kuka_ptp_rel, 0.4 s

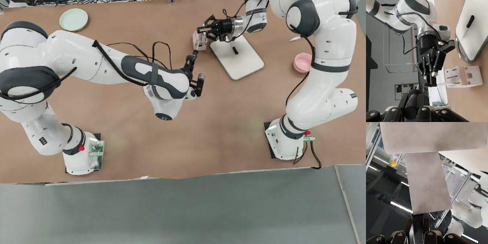R joints 7 40 5 -108 93 90 1, 526 -125 206, -17 98 6, -85 -11 -52, 17. L joints -58 14 -20 -129 118 116 -53, 313 -73 277, 89 -42 -16, -15 6 -99, 16. Camera -286 18 1078, 33 -2 -94, -7 -100 0

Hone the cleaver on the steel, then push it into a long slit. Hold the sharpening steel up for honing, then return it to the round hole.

R: PTP_REL {A1 -0.02, A2 -0.01, A3 -0.03, A4 -0.07, A5 -0.07, A6 -0.03, A7 -0.02}
R: GRIP(0.1)
L: GRIP(0.0)
